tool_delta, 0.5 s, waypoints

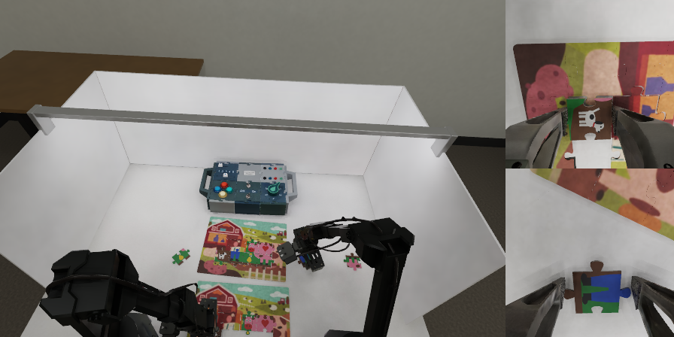R 205 923 408, 0 100 0, -32 0 95, 60. L -112 918 165, 1 100 1, 8 -1 100, 43. Camera 935, 1 74 68, 100 -2 0

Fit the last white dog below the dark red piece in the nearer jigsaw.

R501496502500500500501 L500500500500501499489
